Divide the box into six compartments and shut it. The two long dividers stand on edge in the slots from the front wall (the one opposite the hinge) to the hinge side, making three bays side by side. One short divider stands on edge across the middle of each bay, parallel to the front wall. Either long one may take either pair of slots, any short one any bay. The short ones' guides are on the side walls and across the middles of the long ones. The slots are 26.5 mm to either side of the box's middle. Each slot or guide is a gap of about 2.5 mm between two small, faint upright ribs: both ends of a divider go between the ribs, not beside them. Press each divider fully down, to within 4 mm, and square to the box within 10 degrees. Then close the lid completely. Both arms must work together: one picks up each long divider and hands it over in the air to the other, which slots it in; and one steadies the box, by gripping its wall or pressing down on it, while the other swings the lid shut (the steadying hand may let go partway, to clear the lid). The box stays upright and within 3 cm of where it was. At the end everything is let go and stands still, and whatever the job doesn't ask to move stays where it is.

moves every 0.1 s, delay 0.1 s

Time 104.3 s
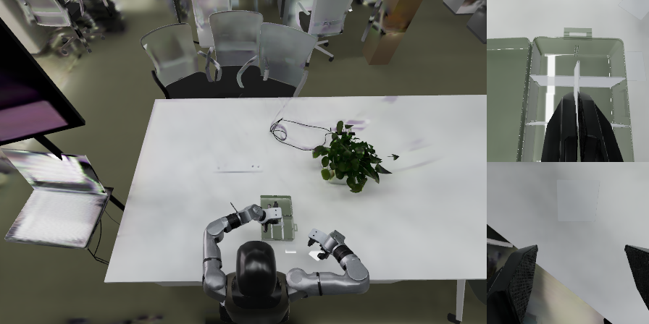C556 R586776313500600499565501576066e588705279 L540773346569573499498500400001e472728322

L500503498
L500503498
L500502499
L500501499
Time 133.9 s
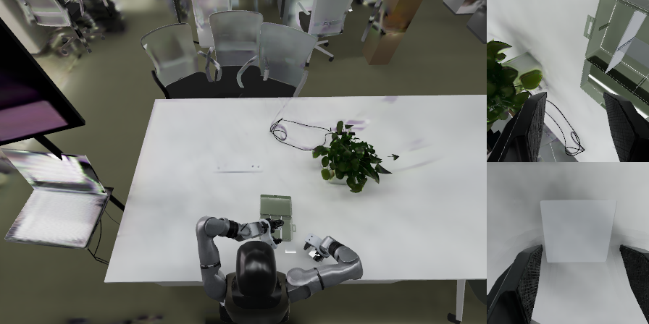C556 R586796314500600500567500574057e588713290 L538755337566566535430572497044e471696316

R501500496499500500495
R501500497499500500495
R501500497499500499495
R501501497499501500495
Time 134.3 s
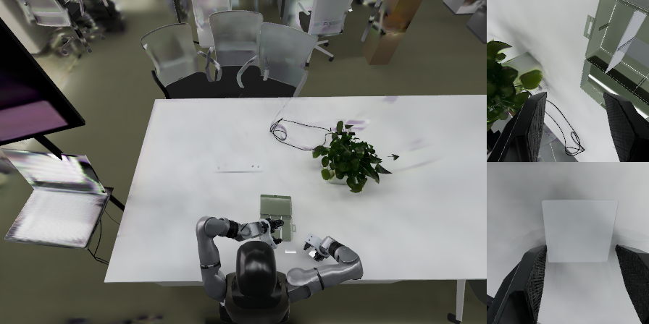C556 R586796314500600500567500574050e588713289 L538755337566566535430572497044e471696316

R501500498500500500495
R500500499500500500495
R500500499500500500495e500503503
R500500500500500500495
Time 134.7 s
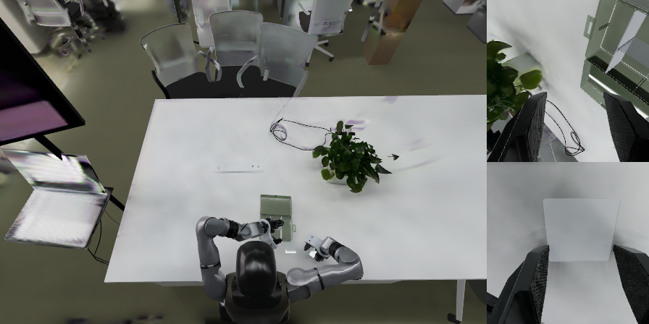C556 R586796314500600499567500574048e588713289 L538755337566566535430572497044e471696316

R500496499500500500509
R500492500
R499485501
R500480502
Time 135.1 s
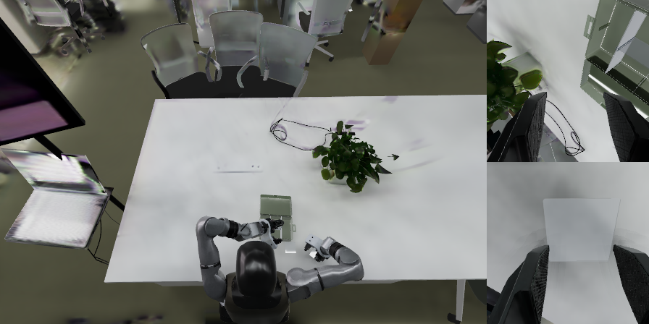C556 R586794313500600499567501574048e588711287 L538755337566566535430572497044e471696316

R500472502
R499468502
R499478502
R498490501
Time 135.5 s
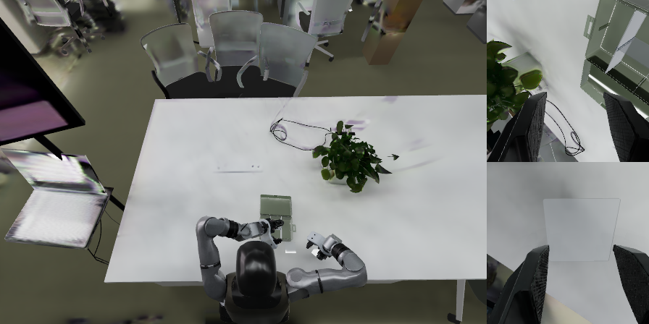C556 R587785313500600499568500574048e588708283 L538755337566566535430572497044e471696316

R499497502
R500498504
R500498504
R500498504
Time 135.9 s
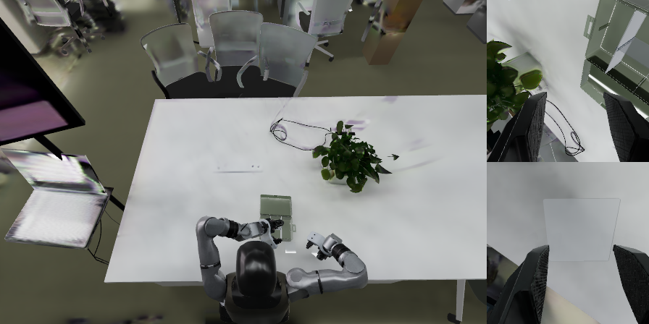C556 R586784313500600498567501574048e588707283 L538755337566566535430572497044e471696316

R500499504
R500499502
hold
hold
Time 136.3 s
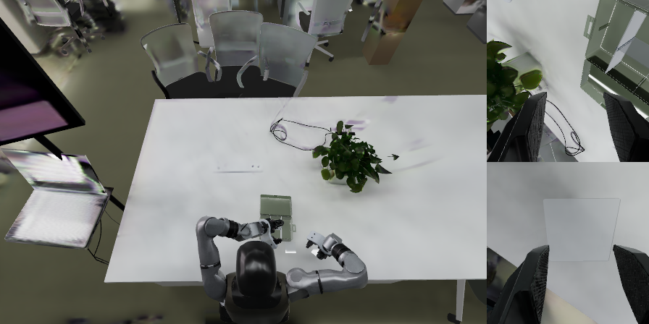C556 R586784314500600499567500574048e588707283 L538755337566566535430572497044e471696316

R488497509499503506500
R476494517498506513500
R468491523498508518500
R467489523498508519500
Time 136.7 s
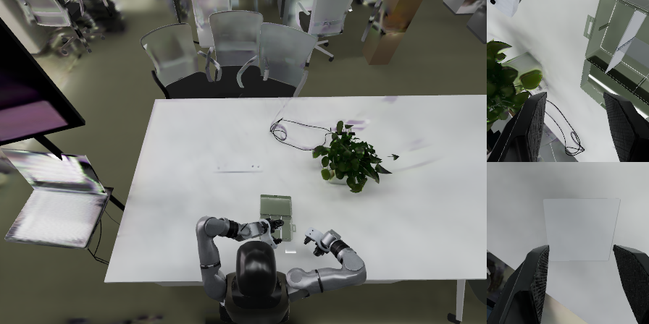C556 R580782318489599498569509571048e588708286 L538755337566566535430572497044e471696316

R477491516499505514500
R476489516499504514500
R472486518499503516500
R474487517500503514500
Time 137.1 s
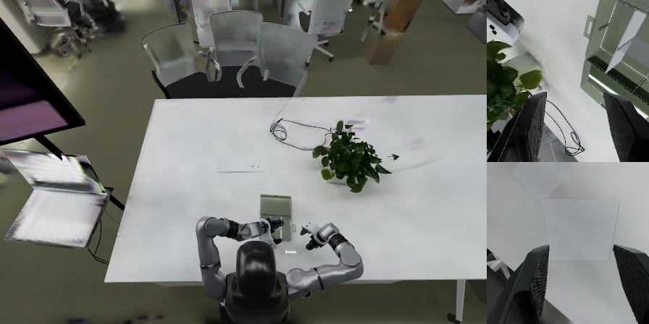C556 R571779324472596496570524567048e587709291 L538755337566566535430572497044e471696316

R475485517500503514500
R471482519501503517500
R475484517501502514500
R472480519501502516500
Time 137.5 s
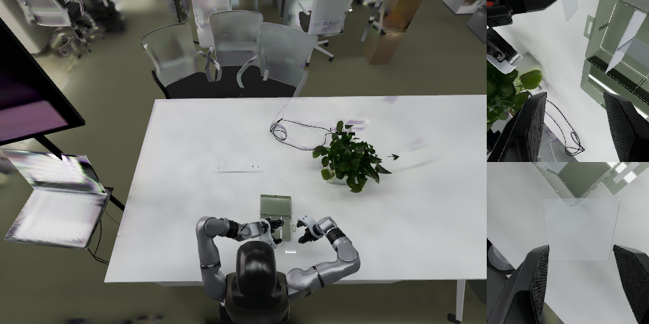C556 R562775329456590496568535565048e586710295 L538755337566566535430572497044e471696316

R467475521501501519500
R463470523501501522500
R463467523502501523500
R475476516502501515500
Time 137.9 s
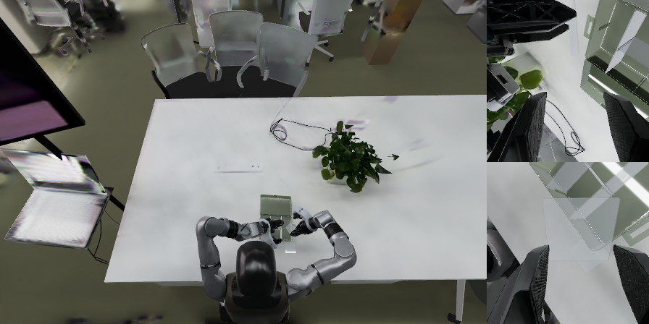C556 R551767336437578496558550564048e584710298 L538755337566566535430572497044e471696316

R488486509502501508500
R495493504501500503500
R496495503
R497495503
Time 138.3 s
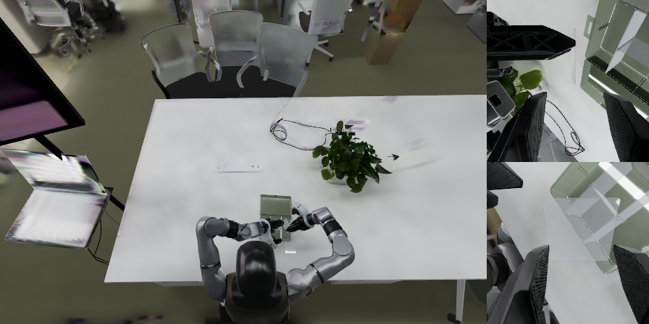C556 R549764337433574497556553564048e583711300 L538755337566566535430572497044e471696316

R497496503
R497497502
R498498501
hold
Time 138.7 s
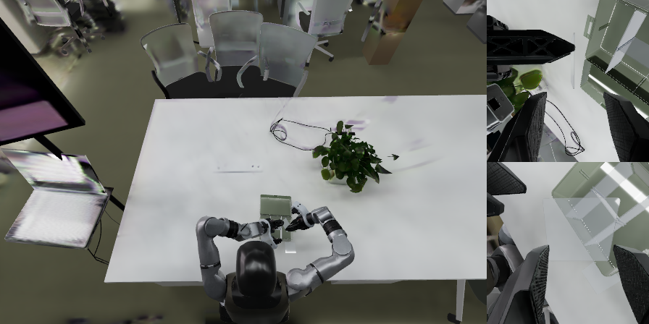C556 R548763338432574497555553564048e583711300 L538755337566566535430572497044e471696317

hold
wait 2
L503502500500501499500
L506504499501501498500
L508505498
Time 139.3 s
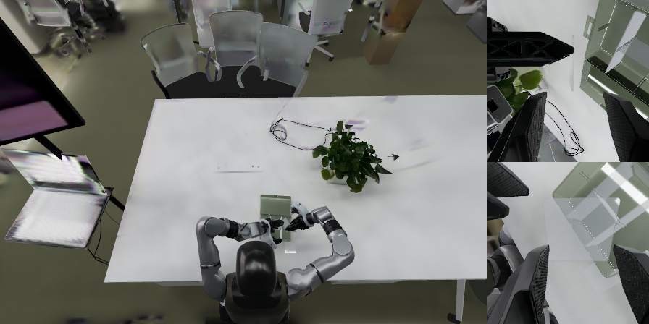C556 R548763338432573497555553564048e583710300 L538755337567566534431572497044e471696317

L508504499501500498500
L507503499501500497500
L507502500501500498481
L506502501501501499481
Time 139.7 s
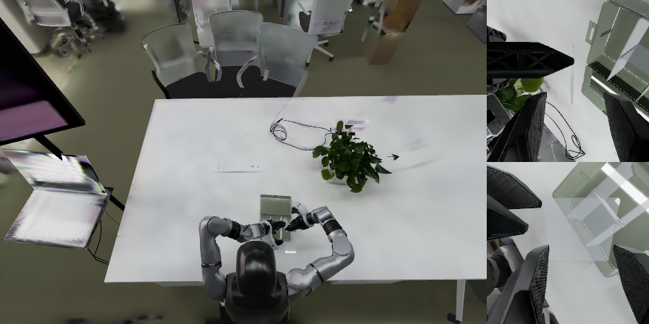C556 R548763338432573497555553564048e583710300 L540758337568564535432573497037e473698318

L506501502501501499490
L506501502
L506502500
L505502500
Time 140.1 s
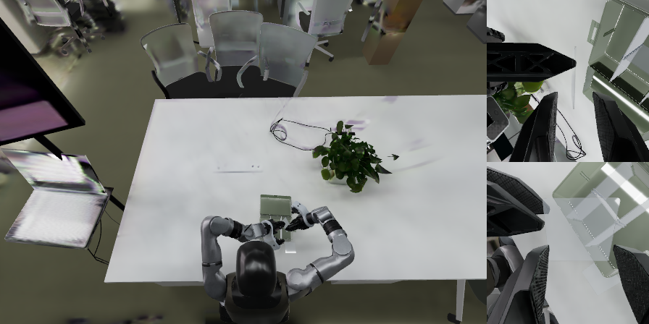C556 R548763338432573497555553564048e583710300 L542758338568564535432574497026e474699319

L505502500
L505501501
L505502501500501500491
L505501501500501500491
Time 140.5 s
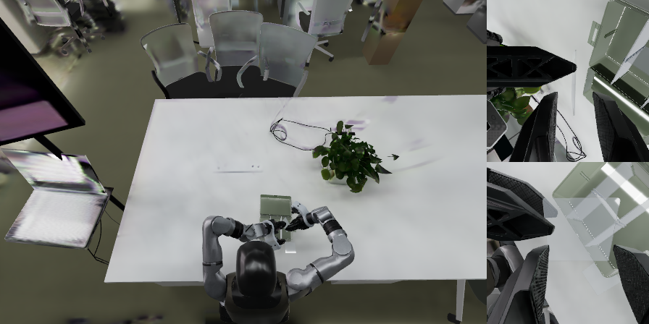C556 R548763338432573497555553564048e583710300 L543759339569564535433574497023e476700319

L505502500500501500495
L505502500
L505502500
L504501499501501499482
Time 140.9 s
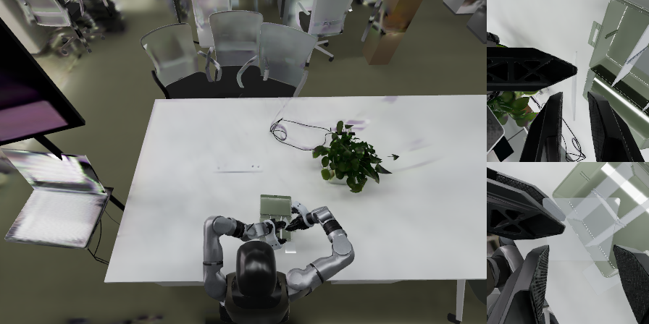C556 R548763338432573497555553564048e583710300 L544760339568564535432574497018e476701319

L503500499501501499482
L502499499501501500494
L501500499
hold
